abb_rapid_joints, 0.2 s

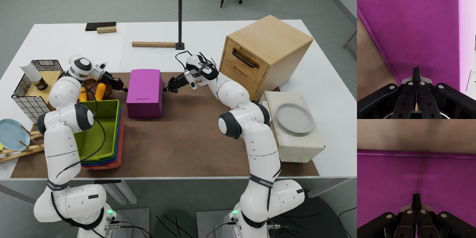R joints 14 53 4 -63 58 113 76, 706 48 89, -9 83 -55, -99 -10 1, 1. L joints 9 56 -4 -56 -46 84 37, 708 297 88, -21 -79 -57, -27 -52 81, 0. Camera -192 -17 1078, 56 -1 -83, -2 -100 0
T_ROB_R: MoveAbsJ [14.1,52.8,4.3,-63.0,58.4,113.4,76.5], vmax, fine, tool0;
T_ROB_R: g_MoveTo 0.9;
T_ROB_L: MoveAbsJ [9.2,56.4,-4.4,-55.7,-46.3,84.5,37.1], vmax, fine, tool0;
T_ROB_L: g_MoveTo 0.0;

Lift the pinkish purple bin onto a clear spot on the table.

T_ROB_R: MoveAbsJ [14.9,55.5,4.3,-58.7,58.0,113.3,79.0], vmax, fine, tool0;
T_ROB_R: g_MoveTo 0.4;
T_ROB_L: MoveAbsJ [8.6,55.7,-4.7,-57.3,-47.2,86.3,36.9], vmax, fine, tool0;
T_ROB_L: g_MoveTo 0.2;
